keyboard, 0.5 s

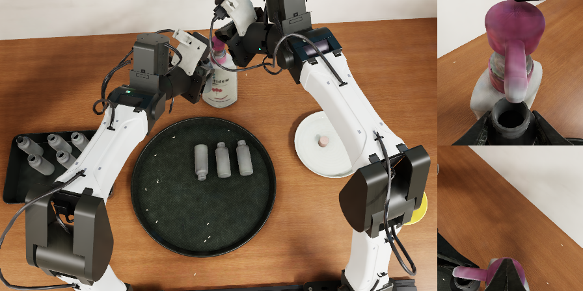R -9 614 493, -71 51 49, 57 0 82, 0. L -44 685 459, 55 55 63, 78 -5 -63, 30. Camera 891, -2 93 37, 100 2 0

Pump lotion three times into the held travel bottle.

R> d4 f43 s2 k3 e1 l2 L> d1 x30
